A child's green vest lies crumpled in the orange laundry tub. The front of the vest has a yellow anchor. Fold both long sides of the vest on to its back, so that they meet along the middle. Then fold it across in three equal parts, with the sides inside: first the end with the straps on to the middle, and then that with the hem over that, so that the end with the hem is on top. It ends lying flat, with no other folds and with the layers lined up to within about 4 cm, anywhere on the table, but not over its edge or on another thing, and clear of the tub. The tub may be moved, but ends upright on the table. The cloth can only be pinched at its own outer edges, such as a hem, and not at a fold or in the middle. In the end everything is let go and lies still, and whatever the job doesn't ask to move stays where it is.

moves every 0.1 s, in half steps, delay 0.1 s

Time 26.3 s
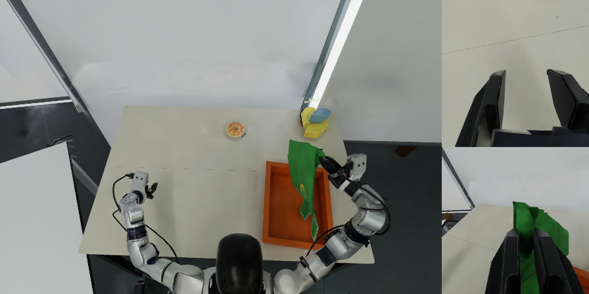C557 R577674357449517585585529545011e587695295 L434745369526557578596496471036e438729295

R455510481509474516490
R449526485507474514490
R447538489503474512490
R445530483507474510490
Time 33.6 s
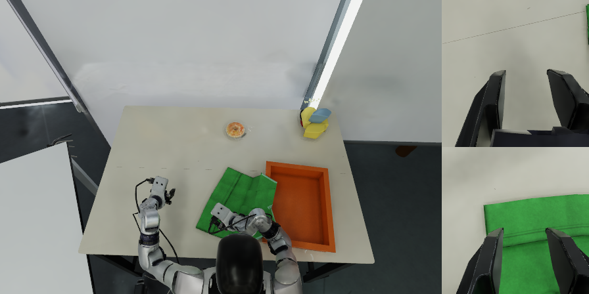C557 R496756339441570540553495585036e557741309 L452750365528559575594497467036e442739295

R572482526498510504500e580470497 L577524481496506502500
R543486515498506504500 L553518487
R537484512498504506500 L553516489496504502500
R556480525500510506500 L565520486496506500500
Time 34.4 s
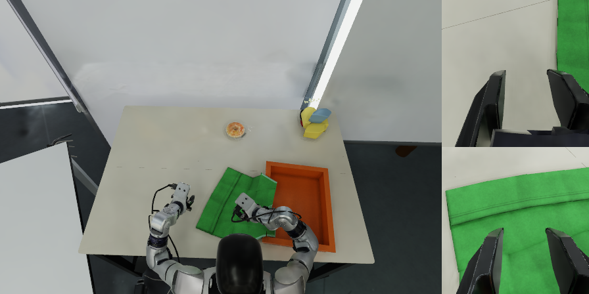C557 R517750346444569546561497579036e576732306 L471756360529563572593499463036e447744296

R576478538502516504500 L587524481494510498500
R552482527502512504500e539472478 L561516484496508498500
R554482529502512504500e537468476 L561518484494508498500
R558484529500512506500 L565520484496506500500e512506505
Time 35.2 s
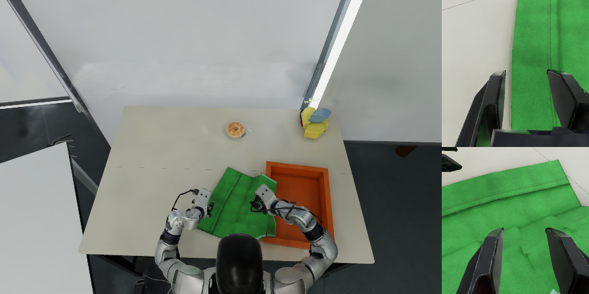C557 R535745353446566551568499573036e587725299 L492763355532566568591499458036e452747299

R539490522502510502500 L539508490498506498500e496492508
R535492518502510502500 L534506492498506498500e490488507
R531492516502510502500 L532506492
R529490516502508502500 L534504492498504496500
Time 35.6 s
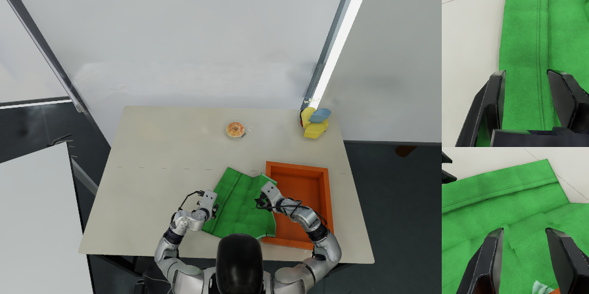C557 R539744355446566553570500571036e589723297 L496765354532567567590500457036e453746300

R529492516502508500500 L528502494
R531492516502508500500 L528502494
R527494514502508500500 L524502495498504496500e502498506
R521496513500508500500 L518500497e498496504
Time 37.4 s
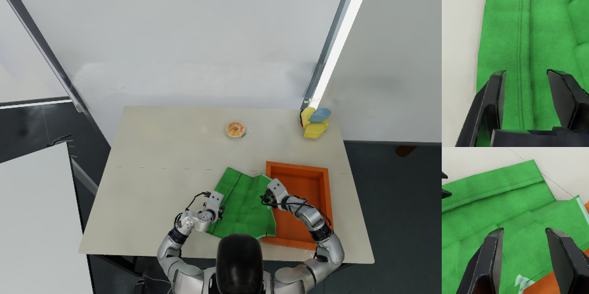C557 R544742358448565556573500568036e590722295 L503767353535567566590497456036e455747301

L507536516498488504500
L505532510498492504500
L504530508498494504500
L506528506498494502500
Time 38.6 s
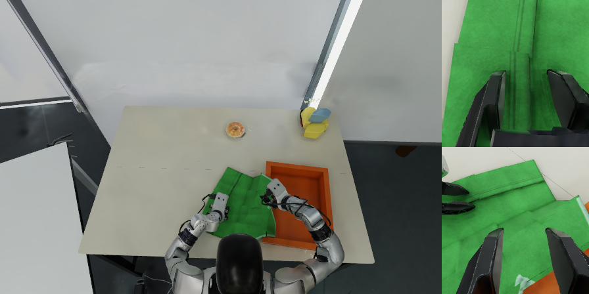C557 R544742358448565556573500568036e590722295 L506779357527569568594498465029e461752300

L504508494498502500479
L500508494498502502489
L500508494498502502489
L498508494498500502489
L498508494
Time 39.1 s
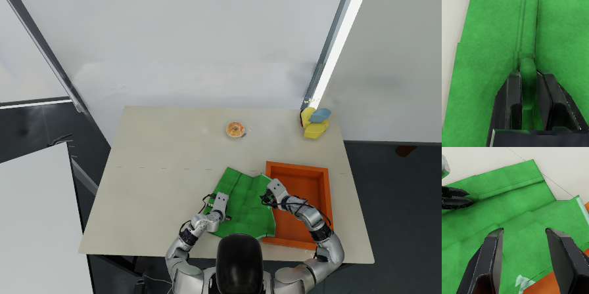C557 R544742358448565556573500568036e590722295 L507779358527568568594497465012e461752300

L498506494
L500506494
L500506494
L498506496
L500504496
L500504498
L500504498
L500504498
L500504498
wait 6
L492474500496500498490
L486444505496500494490
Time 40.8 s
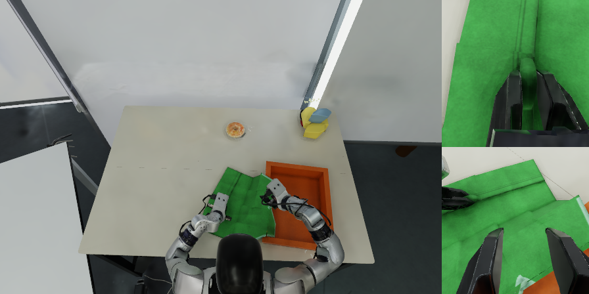C557 R544742358448565556573500568036e590722295 L506780357527568568594498465012e461752300

L486436507498500492490
L483416521501498484490
L480406527501498482490
L476400527499498478490
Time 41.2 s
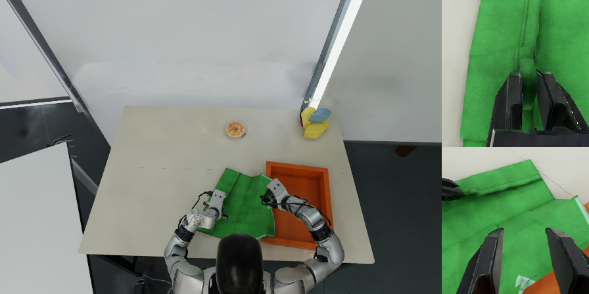C557 R544742358448565556573500568036e590722295 L503772357529572563593494464012e459749303

L487428521501498482490
L477436523499498478490
L462434530496498474490
L450428537496496470490
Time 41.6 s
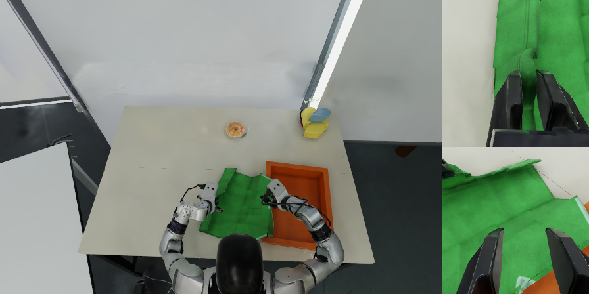C557 R544742358448565556573500568036e590722295 L497763359534572560592485465012e456743306

L448456535494496468490
L442482535496496468490e465470490
L432496538498494472490e461466486
L430510534503494482490
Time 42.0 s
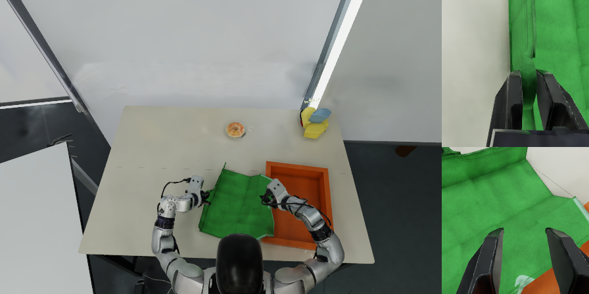C557 R544742358448565556573500568036e590722295 L487760363546571554589468467012e450737305

L441522525507498488490
L439528524510498493490
L459506524512496497490
R484510499498498498478 L449502517512496505490
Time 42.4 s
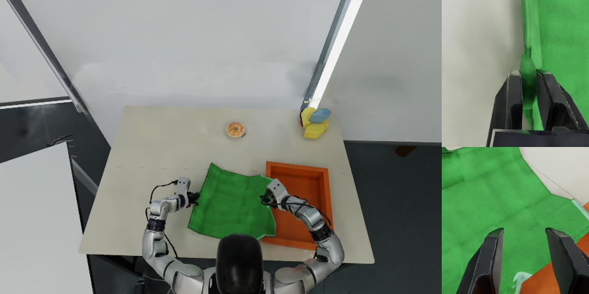C557 R544742358448565556573500568036e590722296 L478767364552568552586459468012e444735301

R466522498498496498478 L430508504511496511490
R454532497498494496488 L412516497511496515490
R466524494498496498500 L432516498509496514490
R460526494498494496500 L428516496507496516490
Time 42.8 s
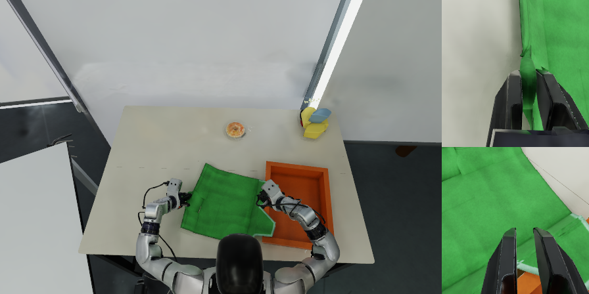C557 R539746358447565555572500569015e587725298 L469768364551565557586462466012e440733297

R448532495496494496500 L416514495505496518490
R436542494496492496500 L397514492507494522490
R458532494496494496500 L419516493503494518490
R460532496498494496500 L419516491503494518490
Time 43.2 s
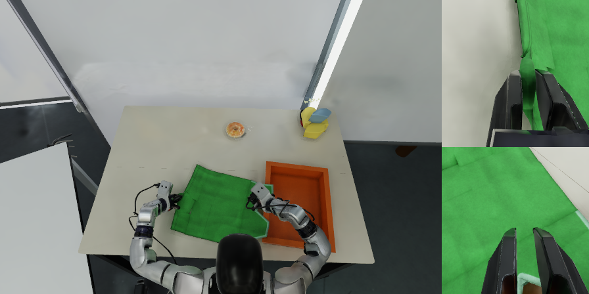C557 R530751357446567551569501572015e583729302 L458769363549564560587468463012e437730293

R454534499498494494500 L411518489501494520490
R444536499498494496500 L403516488501494522490
R456530501500496496500 L415516489499494520490
R466524500 L425518488499494518490
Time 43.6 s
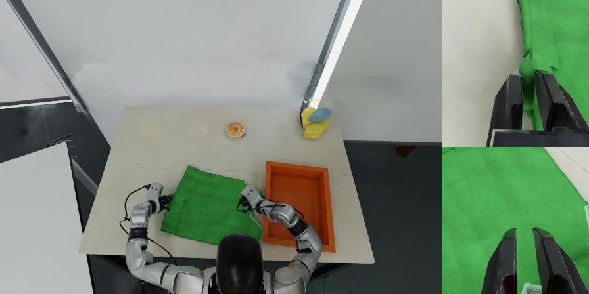C557 R521757356445569548567501574015e578732305 L447769362546564561588473462012e436728291

R472518500502496496500 L435518490499494516490
R474516500 L441514491499494516490
R478512499 L447514491499494516490
R480508499500496498500 L455512493499496514490
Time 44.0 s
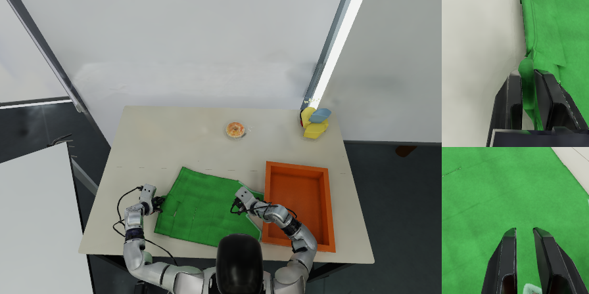C557 R517760356446569547566501575015e574734306 L440770361543565562590477462012e435727291

R482506499 L460510494499496514490
R482506499 L459512492499494512490
R480506499 L459512492499494512490
R482506499 L459512492499496512490
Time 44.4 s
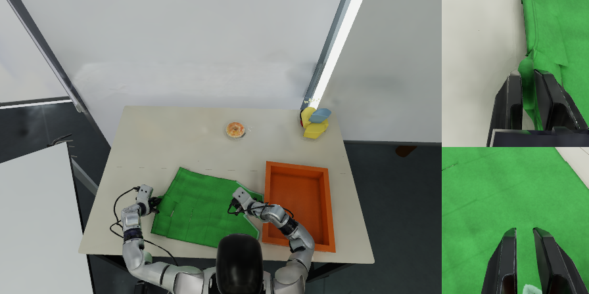C557 R515762356446570546565501576015e573735307 L437770361542565563590479462012e435727291

R488504499 L466512494497496512490
R490500499 L474512494497496512490
R492498498 L480512493497496510490
R492498498 L480512495497496510490
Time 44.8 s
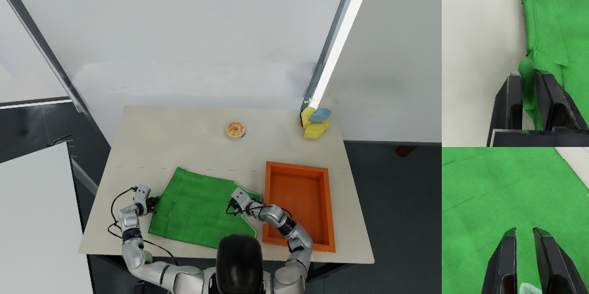C557 R514763356446570547565501576015e572736307 L435770360541565564590480462012e436727292

R494498498 L480512495497494510490
R494498498 L482512495497496510490
R494498498 L482512495497496510490
L480512495497494510490
L480512495497496510490
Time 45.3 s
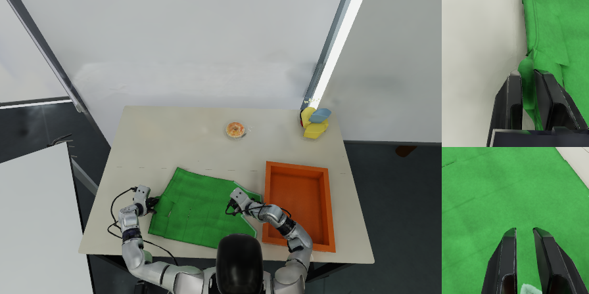C557 R513763356445570546565500576015e571736307 L434770360541565564590480462012e436727292

L480512495496494508490
L480512493496494508490
L484512495496496508490
L482512495496496508490
L482512495496496508490
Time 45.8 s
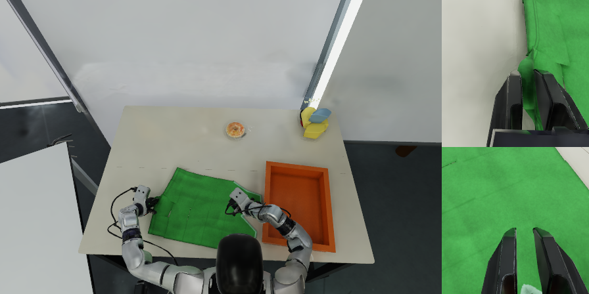C557 R513763356445570546565500576015e571735307 L434770360541566563590480462012e436727292

L484510495496496508490
L484510497499496510490
L484510497499496510490
L480510497499496510490
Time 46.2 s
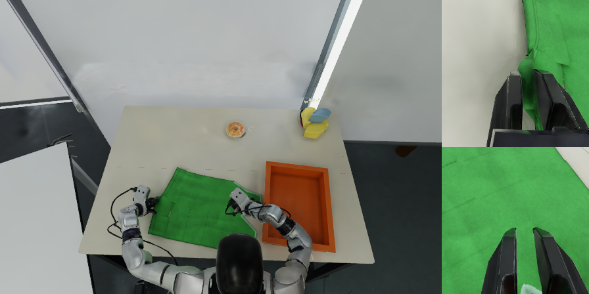C557 R513763356445570546565500576015e571736307 L434770360541566563590480462012e436727292

L480512495496496508490
L482512495496496508490
L482510497496496508490
L484510497498496508490
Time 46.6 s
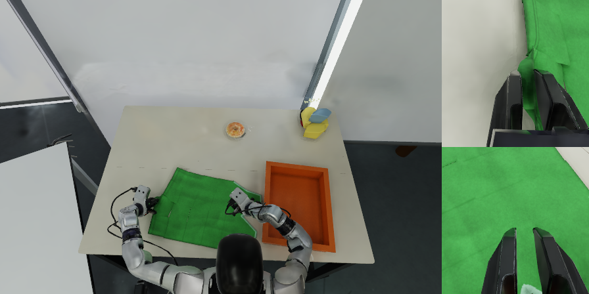C557 R513763356445570546565500576015e571736307 L434770360541566563590480462012e436727292

L484510497498496508490
L484510497498496508490
L484510497498496508490
L484510497498496508490
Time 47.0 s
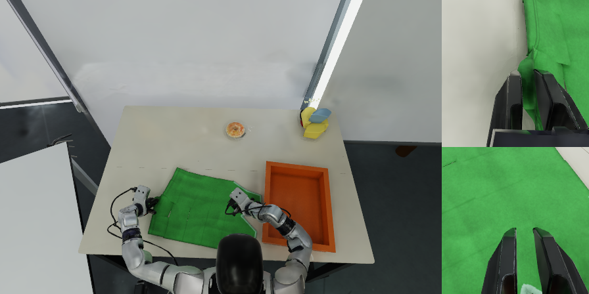C557 R513763356445570546565500576015e571735308 L434770360541566563591480462012e436727292

R497524518498486496500 L484510497498496508490
R496548536496474492500 L484510497498496508490
R500550540496478492500 L484510497498496508490
R506564530496486494500 L484510497498496508490
R501574518496490496500 L484510497496496508490
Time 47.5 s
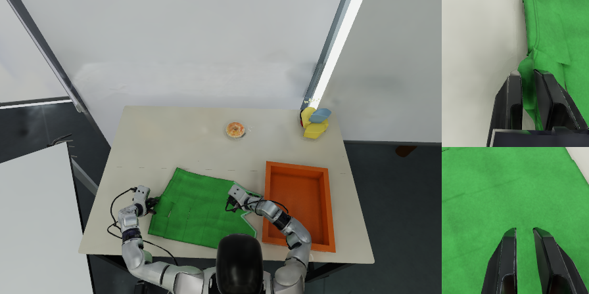C557 R511769361443573538555500583015e569733310 L434770360541566563591480462012e436727292

R503566516500492498500 L484510497498496508490
R507554510 L484510497498496508490
R508542506 L484508497498496508490
R504528502 L484510497498496508490
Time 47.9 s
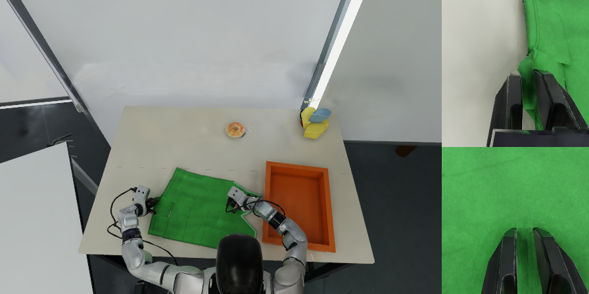C557 R511779363442573535551500586015e566735310 L434770360541566563591480462012e436727292

R506520500 L484510497498496508490
R495518476496508496500 L482512497498496508490
R483518453494516496500 L482514497498496508490
R472516432492520498500 L482516497498496508490
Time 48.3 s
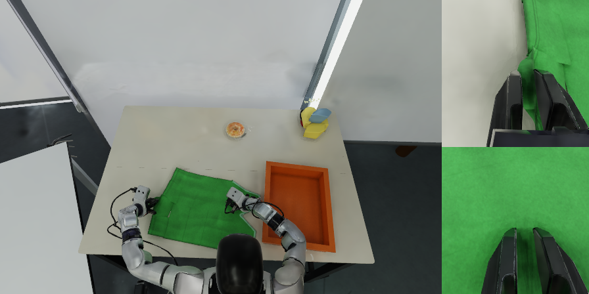C557 R509780363442571539553497585015e565737309 L434771360541566563590480462012e436727292

R468516426492520498500 L484518497496496508490
R470514426492520496500 L482520497496496508490
R474516429492518496500 L482520495496496508490
R489514451492512496500 L482520495497496510526
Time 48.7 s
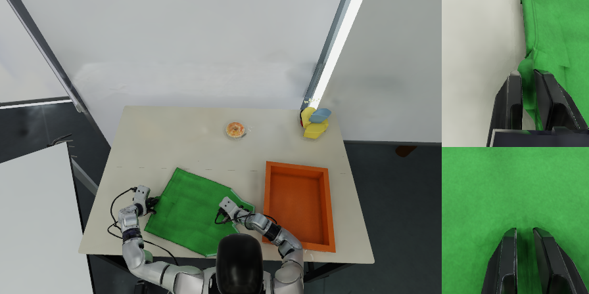C557 R502780352446571545563498578015e564743305 L434771360541565564590480462012e436727292

R500514472494504496500 L484520493495496510526
R507488486494500494500 L494500500500500502518
R503460486492498496500 L497468520512504501500
R505452516496498502522 L501442512512504503478
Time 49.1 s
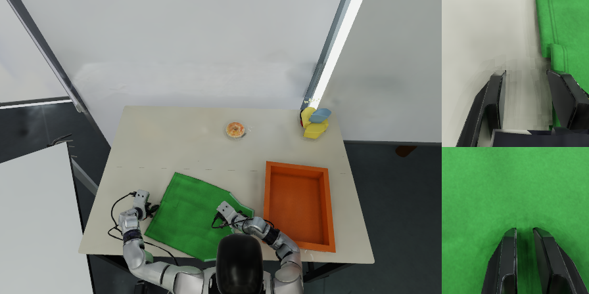C557 R502779348450573546566498575015e562745304 L431777357536572560593481468036e436728291

R505454546502498508522e501474524 L506418504514504503478
R502476542500496508512 L514420507514504501489
R509488552502500508500 L542442506522510501500
R510492560504498508500 L560468494526514502500
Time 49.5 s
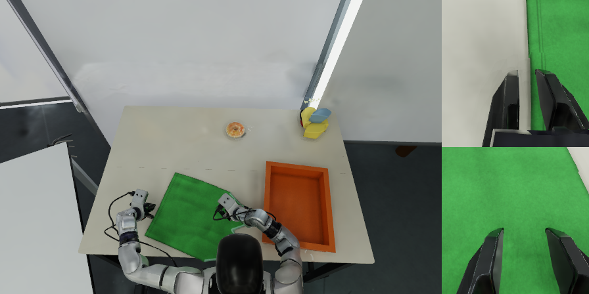C557 R502771355447571546564499577036e562741308 L431772354535573559593482467015e434724287

R510494564504498508500 L570472490528516502500
R512496565504498508500 L576458504536518502500
R512496561504498508500 L570458506536516504500
R511496557506498506500 L562462506534514504500
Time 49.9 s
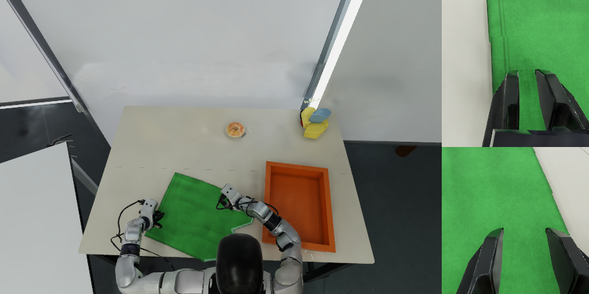C557 R504769365443567547563500577036e562737311 L442775346539570560590485459015e432724277

R509498546504498504500 L551460515530512502500
R506498536502498504500 L541464514526510502500
R506498528 L533468514524508503500
R505498524502500504500 L527472512522506503500
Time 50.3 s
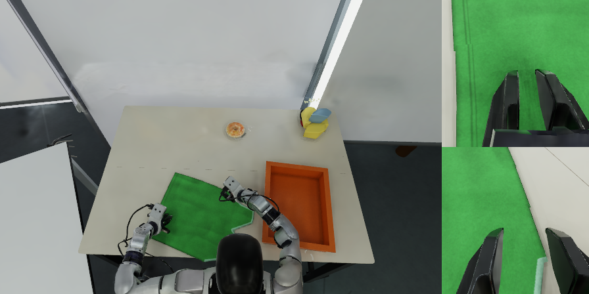C557 R505769373440565548563500578036e559734313 L450775343542565563588490453015e431725272

R503498520 L521470515520506503500
R503498518 L517472513518506503500
R503496516504498502500 L515472515518506503500
R503498514 L515474515516504503500
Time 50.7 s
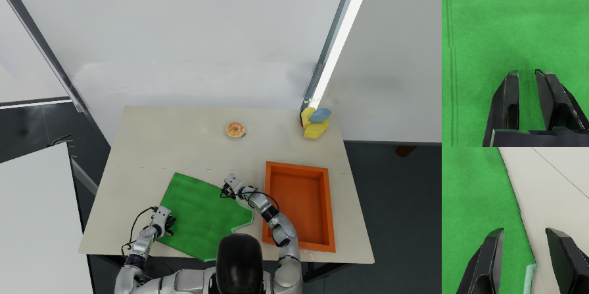C557 R506769376439563548563501578036e558733314 L454775342543563565587492450015e432725270

R501496514 L515474513516504503500
R501496512 L513474513516504501500
R500498508 L507472518516504501500
L503470522514502501500
